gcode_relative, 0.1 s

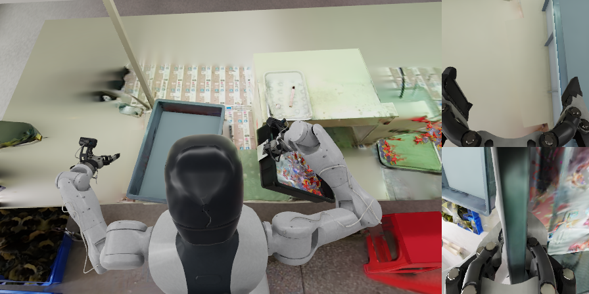R 366 -236 331, 17 44 -88, -5 -89 -46, 12. L 457 502 232, 80 -15 -58, -18 -98 1, 121. Camera -87 -46 1289, 46 0 -89, -5 -100 -2

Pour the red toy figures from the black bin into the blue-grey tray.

T1 G91 G1 X2.8 Y18.1 Z18.5 A0.5 B-0.2 C-1.5 S0.0
